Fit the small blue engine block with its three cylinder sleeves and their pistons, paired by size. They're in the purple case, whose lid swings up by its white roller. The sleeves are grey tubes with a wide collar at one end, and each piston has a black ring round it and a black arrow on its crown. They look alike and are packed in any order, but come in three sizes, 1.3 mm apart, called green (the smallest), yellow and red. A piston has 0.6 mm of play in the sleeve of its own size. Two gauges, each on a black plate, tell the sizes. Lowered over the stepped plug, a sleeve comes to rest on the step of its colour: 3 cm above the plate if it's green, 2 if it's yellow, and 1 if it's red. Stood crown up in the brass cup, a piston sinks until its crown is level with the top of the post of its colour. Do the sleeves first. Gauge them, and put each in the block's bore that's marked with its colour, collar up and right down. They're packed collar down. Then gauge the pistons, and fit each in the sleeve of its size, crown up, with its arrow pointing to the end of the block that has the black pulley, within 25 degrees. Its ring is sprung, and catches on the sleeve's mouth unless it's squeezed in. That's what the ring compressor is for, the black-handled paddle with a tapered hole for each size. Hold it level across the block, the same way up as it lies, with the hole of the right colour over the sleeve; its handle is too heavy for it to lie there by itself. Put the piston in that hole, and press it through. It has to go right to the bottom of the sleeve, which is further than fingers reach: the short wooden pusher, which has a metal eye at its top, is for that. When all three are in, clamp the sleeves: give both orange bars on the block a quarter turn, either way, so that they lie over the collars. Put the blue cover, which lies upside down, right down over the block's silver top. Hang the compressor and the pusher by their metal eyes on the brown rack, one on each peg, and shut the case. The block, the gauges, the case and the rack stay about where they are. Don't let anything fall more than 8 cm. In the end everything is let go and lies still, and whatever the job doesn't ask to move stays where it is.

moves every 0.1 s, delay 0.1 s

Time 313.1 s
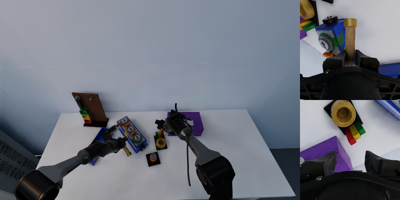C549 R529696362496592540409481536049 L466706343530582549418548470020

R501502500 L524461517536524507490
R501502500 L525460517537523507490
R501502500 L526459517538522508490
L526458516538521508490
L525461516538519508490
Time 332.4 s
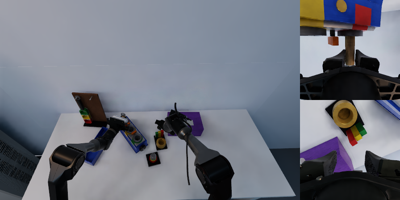C549 R529696362497592538409482537049 L463702384533527590406500534020

L498516495496500502490
L498516495496500502490
L498515496496500501490
L498514496496500501490
L498514496496500501490
L498513496496500501490
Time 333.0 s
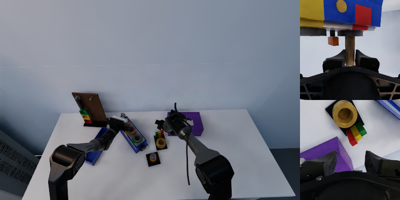C549 R529696362497592538409482537049 L463702384533526591406500534020

L498513497496500501490
L500500500500500499490
L501485504505500497490
L502474505507500497490
L502463507508500496490
L502456506507500496490
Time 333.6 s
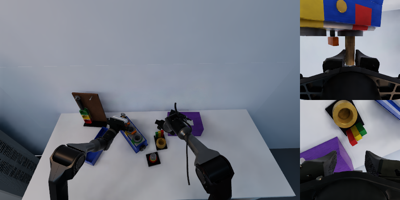C549 R529696362497592538409482537049 L463702384533526591406500535020

L501448505506500497490
L500445503505500498490
L499444502504500498490
L500453502505501497490
L501461503507501497490
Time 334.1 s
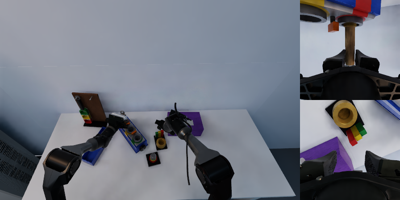C549 R529696362497592538409482537049 L462695384532530590406501534020

L502466503508501497490
L502467503508501497490
L502468503508501497490
L502468504508500497490
L501472504507500498490
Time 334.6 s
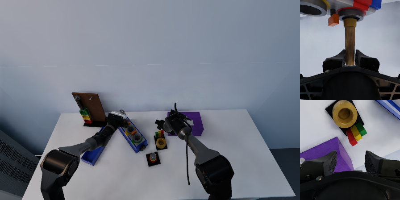C549 R529696362497592538409482537049 L462692384533529590406501534020

L501479504505500498490
L500488502504500499490
L500495501
L499498501
hold
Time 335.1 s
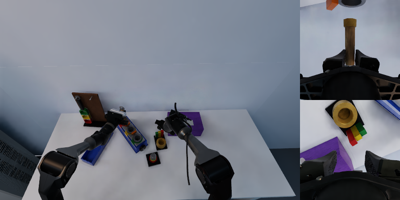C549 R529696362497592538409482537049 L463686385534524591406501535020

hold
hold
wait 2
R487501500499504504475 L492491500500499500490
R474501500498508507475 L484482499501498499490
R449501500496513512486 L458476497500493500490
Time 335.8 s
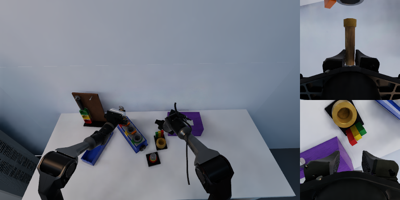C549 R528696363497592538410481538033 L462684385533522592406501534020

R430501498494516515500 L436476494498489500490
R420502497492518517500 L421483492495486500490
R419503496491519517500 L416488491493484500490
R425506497491519516500 L424494495493485500490
R430510498491518515500 L432496499494486501490
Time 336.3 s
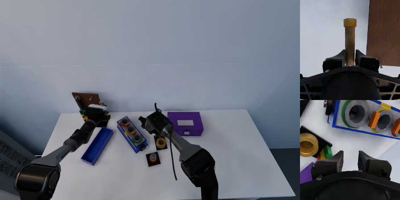C549 R497698362486593533427468561025 L430671383514522596401501515020

R449518500492514510500 L456502505495491501490
R465525502492511506500 L475504511496494500490
R480525502494507503500 L490503509497498500490
R489522501496504502500 L497506506
R493512499 L499509502497500499490
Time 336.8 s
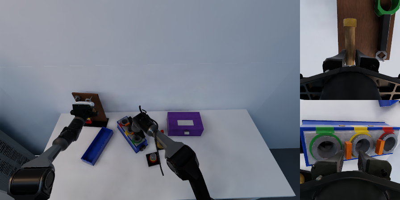C549 R484708363484595527439469573025 L418669385506524597400500506020

R494504499 L499509501497499499490
R494500499 L499508501497499499490
R494498499 L500508501
R494498498 L500507501
R494499498 L500504501
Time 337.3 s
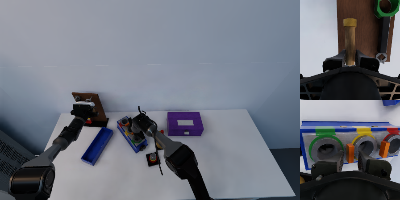C549 R484709363484595527439469573025 L418671385506526596400500506020

R495499499
R497499499
R498499499
hold
hold
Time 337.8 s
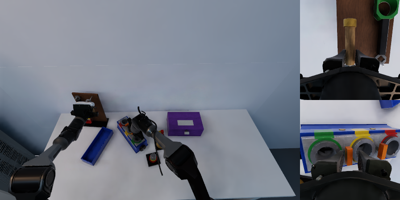C549 R482709362482595527440468573025 L418672385506527596400500506020

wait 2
L500501501
L501501503
L502501504
L502501505499501501490
L503501506
L504502507
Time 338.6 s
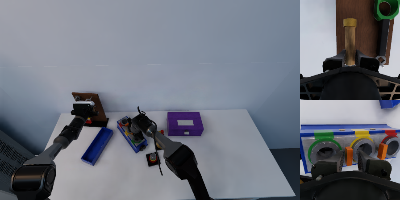C549 R482709362482595527440468573025 L418672387505527596400502505020

L504502506
L504503506
L505502507
L505502506
L505502506
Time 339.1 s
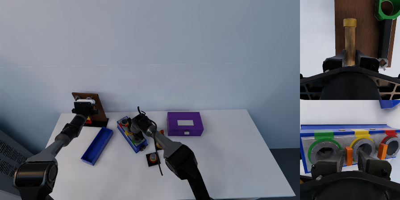C549 R482709362482595527440468573025 L418672390505527596400502505020

L504502507
L504502506
L504503505
L504504504
L503506502
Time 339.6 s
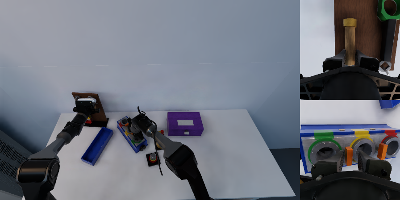C549 R482709362482595527440468573025 L418673392505528596400502505020

L502507500499500501490
L502506499
L501508498498500501490
L501511498498501502490
L501512498497501502490
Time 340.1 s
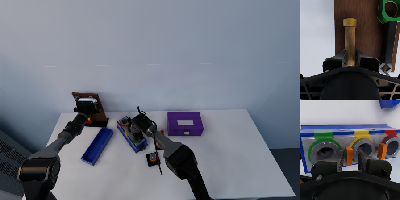C549 R482709362482595527440468573025 L418674393505528596400502505020

L501514497497501502490
L500517497496500502490
L500518497496500502490
L500517496496500502490
L500500500500500500490
L500500500
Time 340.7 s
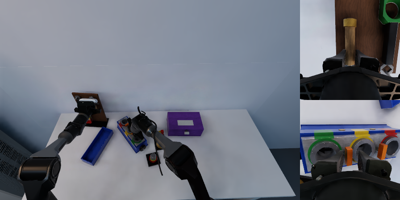C549 R482709362482595527440468573025 L419675393505528596400501505020

L500502500
L500502500
R500500500500500500485 L501502499500500500540
R500500500500500500485 L501502500500500500540
R500500500500500500492 L500502500499500501540
L500502499499500501540
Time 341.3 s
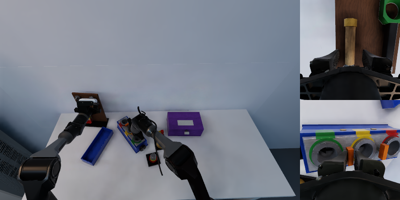C549 R483709362483595526440469574013 L419675393505528596400502505058

L500502499500501501527
L500502499499501501510
L501502499
L500502499
hold
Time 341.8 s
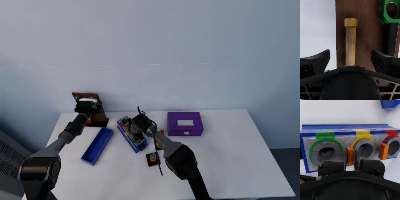C549 R483709362483595526440469574013 L419675393505528596400501505091

R500500501 L498499488
R501500501 L496496476
R501499501503493498500 L495502460495498504500
R501499501504486496500 L494506450492497508500
R500499501507475493500 L495526442483499515500
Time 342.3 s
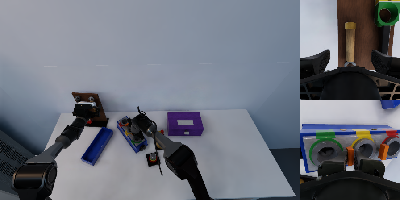C549 R483709362483595526438469572013 L418675384504532595400499505091

R500499501509467490500 L496543437475501518500
R500499501510462488500 L498556434469505517500
R500499501510460488500 L499561434466507515500
R500499501510460488500 L498559439467509509500
R500499501507472492500 L501543456476509504500
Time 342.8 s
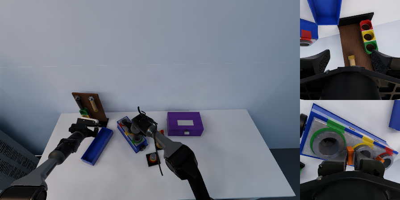C549 R482708364482594528407474527012 L417695356497568574403480515091

R501500501507472492500 L503545455475511501500
R501500501508469490500 L502548455474510497500
R500500501510464489500 L502553454471511495500
R500501501510461488500 L503545467476508494500
R500501501510460488500 L504535479483506494500
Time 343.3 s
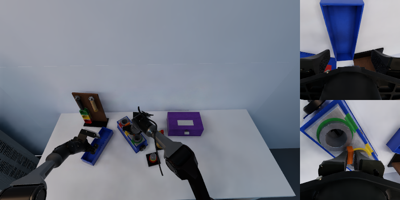C549 R481707366481594529402484487012 L417710341508587549406490532091

R500501501509463489500 L504520489490503496500
R501502501508467489500 L503509494495501497500
R501502501506475492500 L502503497
R501502500505482494500 L502501498
R501502500502490497500 L502501499
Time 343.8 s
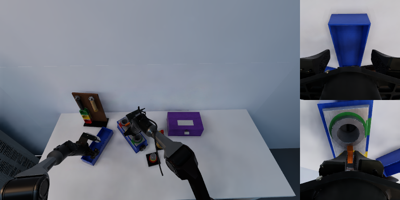C549 R478707367479593530417499444010 L418717337512591539407498536091

R500500500500500500500 L500500500500500500500
R500500500500500500500
hold
hold
hold
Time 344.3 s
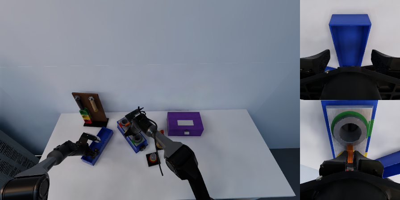C549 R478706367478593531420501440010 L418717337513591538407498535091

R500500500500500500514 L500500500500500500506
R500500500500500500514 L500500500500500500506
R501501499500500499508
R502501498
R501501498
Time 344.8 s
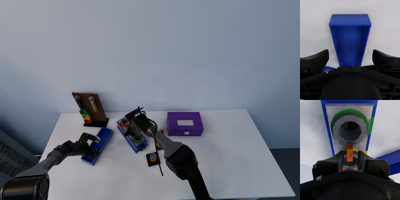C549 R477706367477592531420501440023 L418717337513591538407498535097

R501501498
R504492496 L501508502
R507483493 L502516503
R506477495497509504500 L502522504
R505476498495518509500 L502525503
R501483503493527514500 L503523501
R500488508491532516500 L503521500499501499500
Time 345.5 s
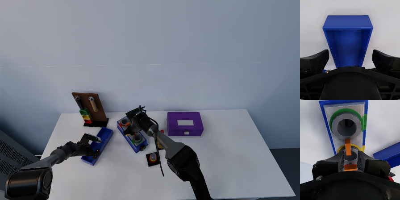C549 R478701366476592531414495449023 L418723339513591539406498535097

R498492511490534517500 L503513499
R496494513490534518500 L502508498
R496499514489533518500 L501504497
R495503516488533518500 L501503496
R495504517488533518500 L501503496
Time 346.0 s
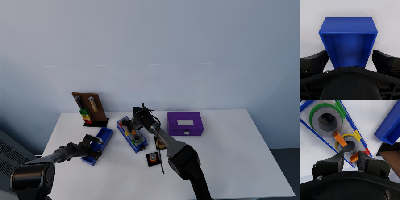C549 R478698369470590532405471494023 L418726339514591539407499536097

R494503517488533518500 L500503496
R494503517487533518500 L501503497
R494504518487533518500 L501502498
R493505518486532518500
R493507518485532518500
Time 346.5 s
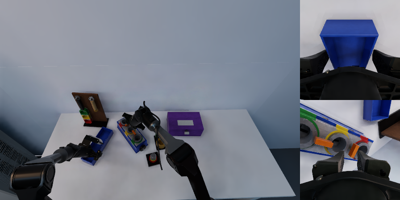C549 R476701373464588531425453546023 L418727339514591538407499536097

R492513517487527515500
R490518516489522512500
R491520514493514508500
R492520511496507504500
R496513507498503502500
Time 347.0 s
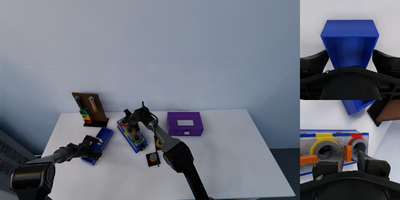C549 R472707376460587530447452569023 L419727339514591538407499536097

R498507504
R499502502
R500501502
R500502502
R500503502
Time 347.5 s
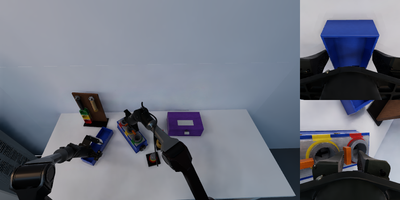C549 R471709377460587530448452571023 L419727339514591538407499536097

R501502502
hold
hold
hold
R502499500501500500486
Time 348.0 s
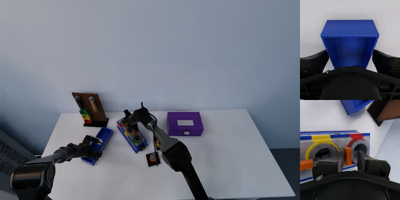C549 R471709377460587529449452571023 L419727339514591538407499536097

R502499500501500500486
R501499500504495498493
R499498501508489496500
R499499501513479492500
R499499502517471489500
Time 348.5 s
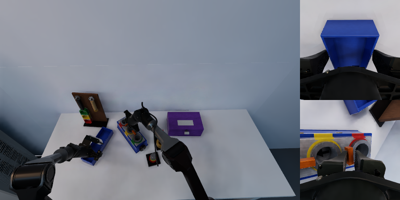C549 R471710377460587529443451567013 L419727339514591538407499536097

R499498501520466487506
R499497501521464486500
R499497501521464486500
R499497501521464486500
R499497502521464486500
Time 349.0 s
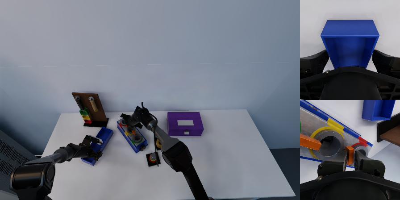C549 R471709379459586531415452521013 L419727339514591538407499536097

R499497501520464486500
R499498501520465486500
R499499501520465486500
R499499501519467487500
R500500501517470488500
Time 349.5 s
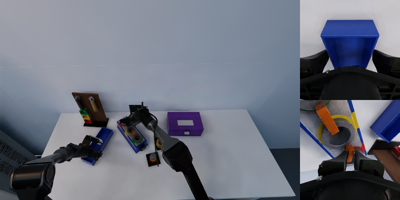C549 R469706381457584533413470462012 L419727339514591538407499536097

R500500501513477491500
R500501501510484493500
R500501500506491496500
R501501500503495498500
R501501500502498498500
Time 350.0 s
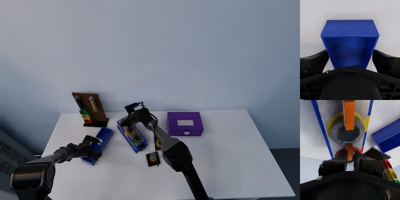C549 R467706382456583533421482441011 L419727339514591538407499536097

hold
hold
R500501500501499499540 L500500500500500500463
R500501500501499499540 L500500500500500500462
R500501499500499499540 L500500500500500500477
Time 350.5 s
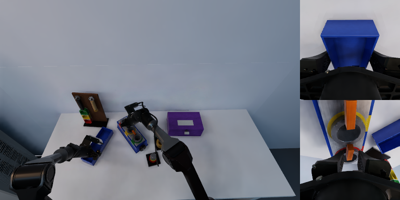C549 R467706382456583534422482440034 L419727339514591538407499536079

R501501498500499499540 L500500500500500500485
R500501498500499499540 L500500500500500500485
R500501498500500499525 L500500500500500500485
R499498499500500500509
R499498499
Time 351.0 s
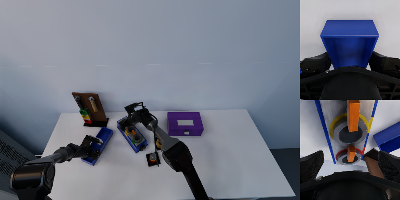C549 R468706382456583534422483440096 L419727339514591538407499536076

R499498499
R499498499
R499498499
R505488495 L500489501
R511478492499501501500 L500477502
R512466481492507509500 L506461499503490492490
R512458472486513518500 L512447498506482485490
R510457466479517524500 L518441496508474477490
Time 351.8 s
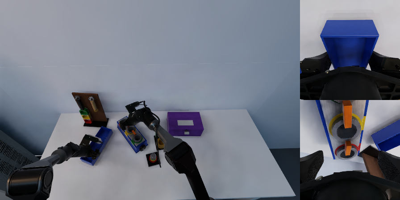C549 R471697376452582531421475445097 L421719337516590540404504529076

R506457464477519527500 L522443491506471472490
R502459464476519528500 L526446487504472468490
R500460463476519528500 L528447486503474466490
R500460464476519528500 L530446485502476465490
R500459465475519528500 L530445485502477464490
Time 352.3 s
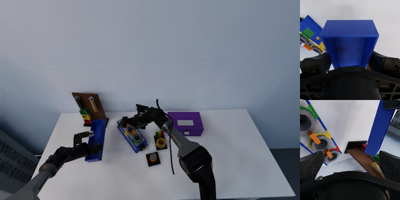C549 R474682359432570520427435481097 L431698333532577555410542493076

R499459465474518528500 L532445484500480463490
R498460466474518527500 L533445484499483461490
R497461465473517527500 L533445483498486460490
R496461465473516527500 L533444482497488460490
R492465468474512525500 L534444481494491460490
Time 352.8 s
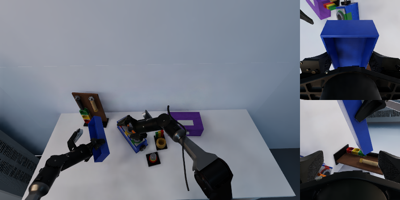C549 R474668342415550516455414526097 L444677328550556566447580472076

R488469472476509523500 L533444481492494459490
R486480481482505517500 L533444481490497459490
R486489488486503512500 L532442481490499460490
R490495495492502506500 L529446483489501463490
R495498499496502503500 L525450485489502467490
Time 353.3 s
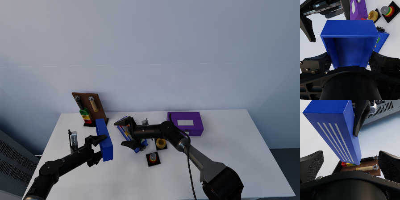C549 R468661332407535513476416549097 L455659322569533565499589455076

R499500501498501502500 L518461489492502475490
L512470492495502483490
L507478494500502490490
R500501502 L505481495502502495490
R500501502 L504483496504502497490
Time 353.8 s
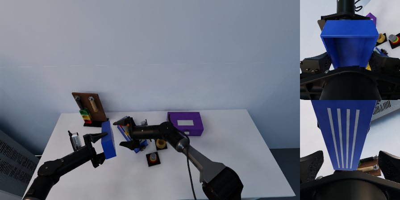C549 R468661332407534514477417550097 L458653321574524562519582446076

R500501502 L503484496504502498490
R500502502 L503485496504502498490
R501502502 L503485496504502498490
R501502501 L503487497504502499490
R501502501 L502492498
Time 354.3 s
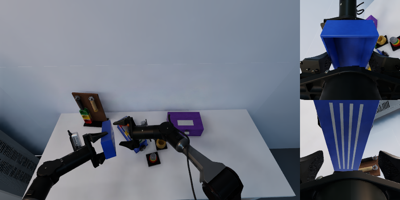C549 R468660332407533514478416550097 L459650320576521562519583448076

L500496499
hold
hold
hold
hold
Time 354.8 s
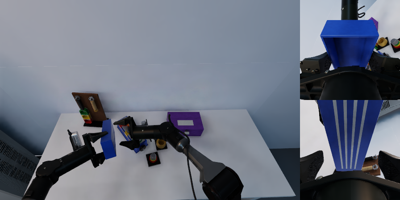C549 R468660332407533514478416550097 L460649319577520561519584449076

hold
R487503499
R474505497499501500500
R468505497
R468501496499501500500
R479498497
R489495498
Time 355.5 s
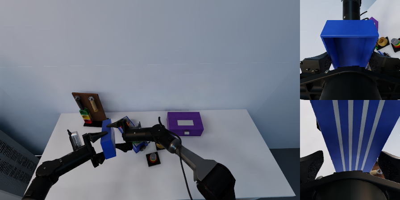C549 R458664331407535514477418552097 L459649319576520561519584449076

R495495499
R497495499
R497495499
R497496499
R498496499
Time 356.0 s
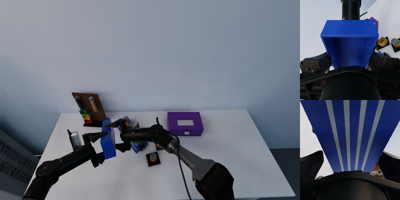C549 R458664331407534515478418553097 L459649319576520561519584449076

R498498499
hold
hold
hold
hold
